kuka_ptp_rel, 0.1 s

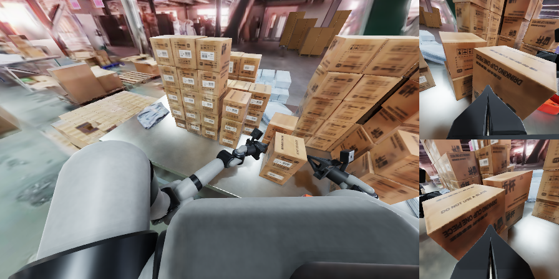R joints 45 23 56 -128 42 18 -57, 384 -402 206, 92 37 -15, 36 -92 -14, 0. L joints -7 10 -49 -98 16 12 -20, 466 -231 200, 32 -94 -13, -93 -34 16, 0. Torso joints 678. Base. Camera 62 62 653, 71 0 -70, -1 -100 -1

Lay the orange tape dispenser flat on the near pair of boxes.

R: GRIP(0.6)
L: GRIP(0.1)
SET_base({forward -3.6, left 1.8, turn_left 0.00})
